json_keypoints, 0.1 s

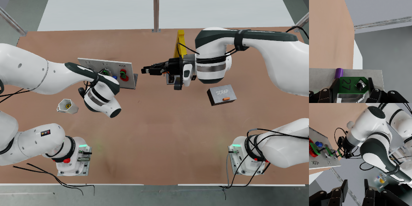R 324 67 378, 6 97 -24, -73 20 65, 34. L 427 440 184, 77 62 -16, 20 0 98, 55. Camera -53 19 935, 36 1 -93, -1 -100 -1
{"right": {"points": [316.9, -49.4, 407.1, 343.6, 61.4, 360.9, 303.9, 72.4, 396.0]}, "left": {"points": [334.4, 365.6, 203.2, 434.0, 440.2, 221.0, 419.1, 440.0, 147.5]}}

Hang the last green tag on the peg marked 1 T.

{"right": {"points": [316.8, -49.5, 407.0, 343.5, 61.3, 360.7, 303.7, 72.3, 395.9]}, "left": {"points": [342.1, 362.8, 196.2, 438.4, 436.5, 195.2, 431.0, 437.3, 160.7]}}
